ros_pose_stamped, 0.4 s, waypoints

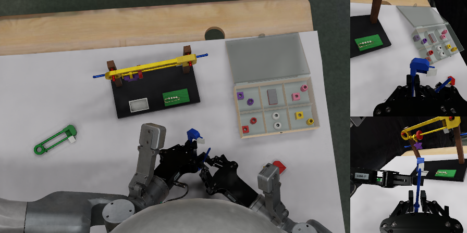R 232 -58 120, 73 68 -9, 60 -69 -40, 12. L 267 -35 127, 61 -56 -56, -37 -83 42, 5. Camera 133 11 1190, 19 -2 -98, -8 -100 0
right_pose: {position: {x: 0.2323, y: -0.0580, z: 0.1205}, orientation: {x: -0.726, y: -0.126, z: -0.565, w: 0.371}}
right_gripper: {position: 0.0124}
left_pose: {position: {x: 0.2672, y: -0.0345, z: 0.1266}, orientation: {x: 0.879, y: -0.093, z: 0.374, w: 0.279}}
left_gripper: {position: 0.0047}

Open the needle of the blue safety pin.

right_pose: {position: {x: 0.2310, y: -0.0586, z: 0.1205}, orientation: {x: -0.726, y: -0.126, z: -0.565, w: 0.370}}
left_pose: {position: {x: 0.2668, y: -0.0344, z: 0.1266}, orientation: {x: 0.880, y: -0.092, z: 0.374, w: 0.279}}
left_gripper: {position: 0.0000}
